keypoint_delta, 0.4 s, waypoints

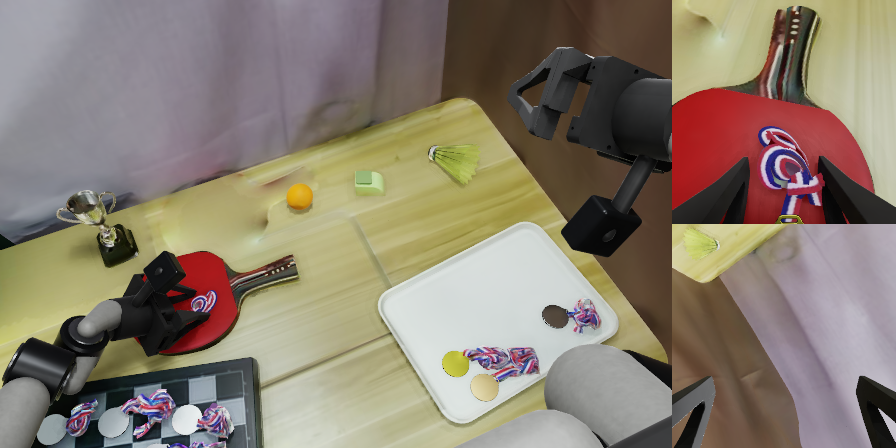R 198 376 367, -34 61 71, -90 -43 -6, 89. L -212 799 370, 65 62 44, 56 0 -83, 44. Camera 825, 0 84 54, 100 0 0

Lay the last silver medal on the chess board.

L552450504502504485504502497
